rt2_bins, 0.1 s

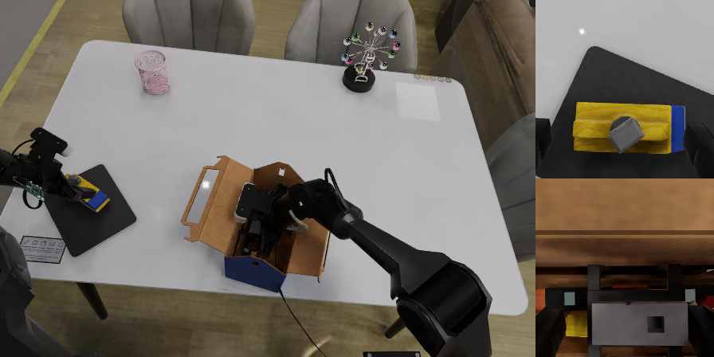R 319 12 73, 10 37 -92, 98 -21 2, 77. L 395 436 85, 40 -22 -89, -50 -86 -1, 89. Camera 6 47 814, 51 -6 -86, 3 -100 9

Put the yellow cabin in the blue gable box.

0 127 125 138 133 128 129 33 129 128 127 128 128 128 0
